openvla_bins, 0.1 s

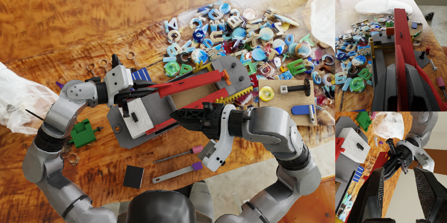R 23 15 580, -88 -5 48, -43 -39 -82, 31. L -33 -56 681, 92 -14 36, 24 94 -25, 7. Camera 846, 0 -23 -97

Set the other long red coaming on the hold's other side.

133 129 128 126 126 124 100 128 124 131 129 123 122 0
